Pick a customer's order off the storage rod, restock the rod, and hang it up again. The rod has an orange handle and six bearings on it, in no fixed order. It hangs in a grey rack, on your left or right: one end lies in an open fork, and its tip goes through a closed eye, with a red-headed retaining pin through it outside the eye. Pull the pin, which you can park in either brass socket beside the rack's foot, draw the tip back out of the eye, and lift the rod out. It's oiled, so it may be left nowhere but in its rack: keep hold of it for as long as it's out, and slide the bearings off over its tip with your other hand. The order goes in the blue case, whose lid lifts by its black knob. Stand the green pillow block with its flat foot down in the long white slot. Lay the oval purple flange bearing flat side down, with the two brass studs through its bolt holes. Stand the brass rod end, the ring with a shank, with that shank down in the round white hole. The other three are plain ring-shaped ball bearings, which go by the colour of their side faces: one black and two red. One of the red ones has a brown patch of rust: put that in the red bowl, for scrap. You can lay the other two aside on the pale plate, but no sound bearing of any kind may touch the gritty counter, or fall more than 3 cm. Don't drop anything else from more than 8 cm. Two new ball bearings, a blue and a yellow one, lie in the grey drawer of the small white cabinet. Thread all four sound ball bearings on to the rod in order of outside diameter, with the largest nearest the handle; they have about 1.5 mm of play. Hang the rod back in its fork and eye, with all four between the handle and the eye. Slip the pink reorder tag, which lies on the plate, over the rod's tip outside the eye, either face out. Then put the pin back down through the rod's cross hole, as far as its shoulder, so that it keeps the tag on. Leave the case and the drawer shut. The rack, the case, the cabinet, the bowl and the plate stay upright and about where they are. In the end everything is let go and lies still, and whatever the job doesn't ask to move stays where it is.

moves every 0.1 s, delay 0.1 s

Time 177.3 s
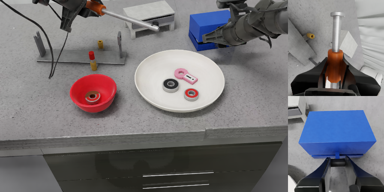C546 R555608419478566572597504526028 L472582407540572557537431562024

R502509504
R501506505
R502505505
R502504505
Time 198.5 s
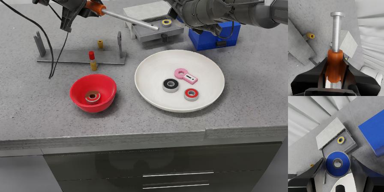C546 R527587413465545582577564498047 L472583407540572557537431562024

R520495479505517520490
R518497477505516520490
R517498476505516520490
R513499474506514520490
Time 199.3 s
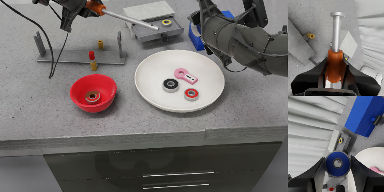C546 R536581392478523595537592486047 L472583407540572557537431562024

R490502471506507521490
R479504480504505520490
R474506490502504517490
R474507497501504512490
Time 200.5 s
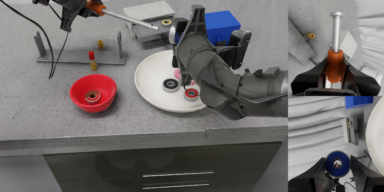C546 R522580383484509598491599489047 L472583407540572557537431562024

R486509508501501498490
R487509508501501497490
R490509507501500495490
R492508506501499494490
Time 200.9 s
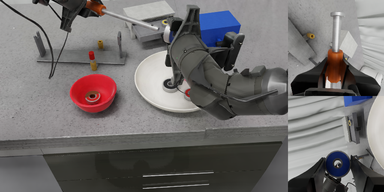C546 R520580383486509599487599489047 L472583407540572557537431562024

R493508505501499494490
R493509505501499494490
R493509505501499494490
R493509505501499493490
R494506504501498494490
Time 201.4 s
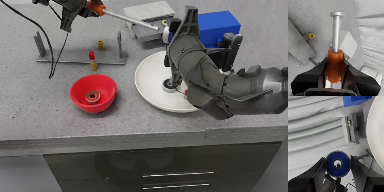C546 R519582384487510599488599489047 L472583407540572557537431562024

R496502502502498496490
R498500501502499497490
hold
hold
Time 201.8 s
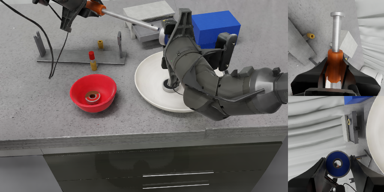C546 R518582385485508599492599490047 L472583407540572557537431562024

hold
hold
R500499499499501499490
R499497497498502498490
R499497498498502499490
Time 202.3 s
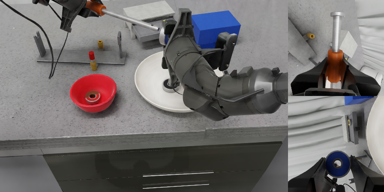C546 R518582384486509599494599490047 L472583407540572557537431562024

R500497499
R501497499
R500497499
R500497499
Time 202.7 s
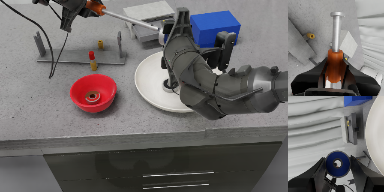C546 R518582384487510599494599489047 L472583407540572557537431562024

R500497499
R500497499
R500498499
hold
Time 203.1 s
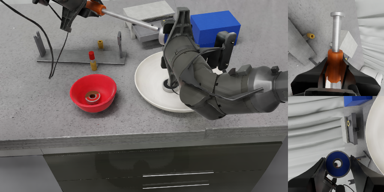C546 R518582384487510599494599489047 L472583407540572557537431562024

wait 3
L503500499
L507500497500502500490
L510500495
L513500494500503500490
L514500493500503500490
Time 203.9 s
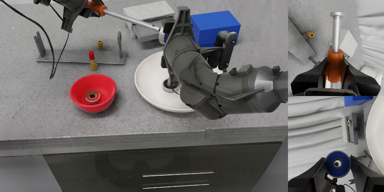C546 R518581384487510599493599489047 L474583407540572556537431562024

L512500494500503500490
L510500495
L510500495500502500490
L510500495500503500490
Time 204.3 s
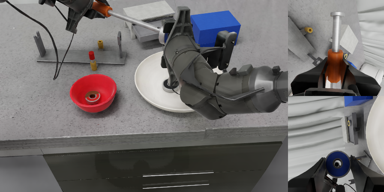C546 R518581384487510599493599489047 L477583405542572555539431561024

L510500495
L508500496
L507500496
L507499497
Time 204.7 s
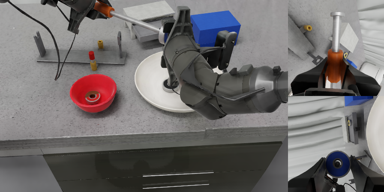C546 R518581384487510599493599489047 L478583405542572555539431561024

L506500497
L506500497
L505499497
L503499498
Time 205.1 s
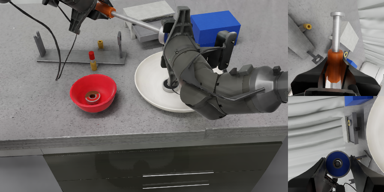C546 R518581384487510599493599489047 L479583404543572554540431561024

hold
hold
hold
R496500502500504499490
R492500504499507499490
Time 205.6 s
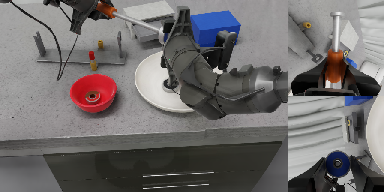C546 R517581384487510599493599489047 L479583404543572554540431561024

R488500510500507499490
R485501516500505499490
R482500519
R480500519
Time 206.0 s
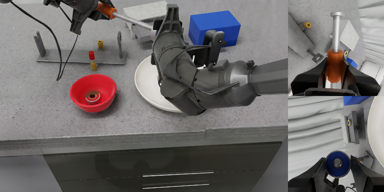C546 R513582387493511599492599489047 L479583404543572554540431561024

R487499513
R494499506
R499499502
hold
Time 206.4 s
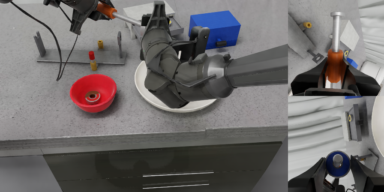C546 R509582391494511599492599489047 L479583404543573554540431561024

R500499501501499498514
R500499501501499498513
R500499500501500499511
R501499500
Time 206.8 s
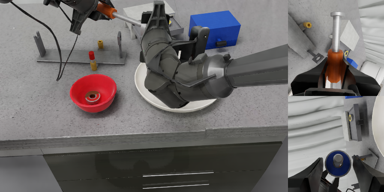C546 R508582391493510599492599489059 L479583404543573554540431561024

hold
hold
R502497485
R502496471500500500500
R503497473
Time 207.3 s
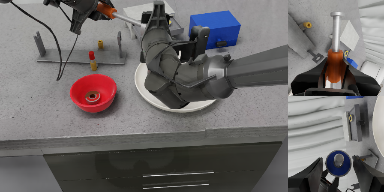C546 R509581388493509599494599490059 L479583404543573554540431561024

R505499479501494496500 L495500503501499500490
R506501483502488492500 L489500506501497500490
R506503482503483488500 L485500508500496500490
R504504482503481487500 L483500509500496500490
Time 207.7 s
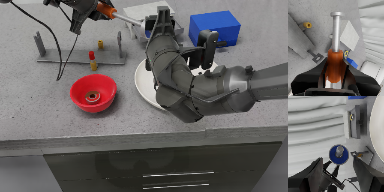C546 R510579382484507598501600493059 L478583404542573554540431561024

R505508482503481486500 L481500510501496500490
R506511483502482486500 L481500509501496500490
R508515485501484484495 L487500507500497500490
R509517487500485483495 L492500504
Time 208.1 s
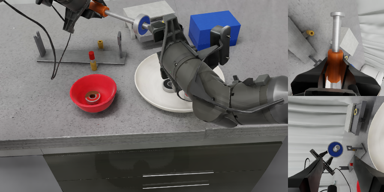C546 R512580377464506593519598501058 L473583407540573556537431562024

R511519490499487482500 L496500502
R512521493498489482500 L497501502
R511522497498491481500 L497501502
R511522500497493481500 L497500502
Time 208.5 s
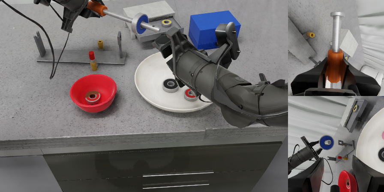C546 R514584375453513587539592507055 L473583407540572556537431562024

R510521503497494482500 L498501502
R510520504497495482500 L499501501
R508517506497495483500
R507514508497495484500
